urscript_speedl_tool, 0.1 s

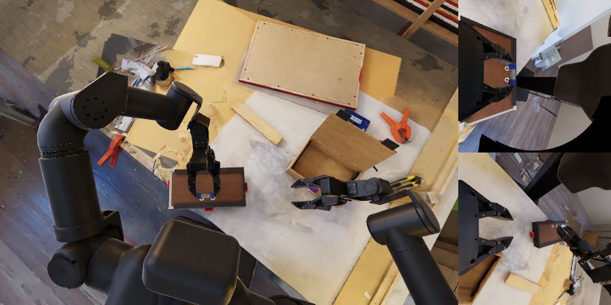R 225 808 106, -62 78 3, 5 0 100, 47. L -71 841 108, 3 67 -74, -100 1 -3, 59. Camera 957, 1 96 29, 100 -1 0

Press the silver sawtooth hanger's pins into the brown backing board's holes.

speedl(in_tool([0.000, 0.000, 0.000, 0.00, 0.00, 0.00]), a=5) # right
rq_move(145) # right
speedl(in_tool([-0.017, -0.002, 0.016, 0.00, 0.00, 0.00]), a=5) # left
rq_move(212) # left
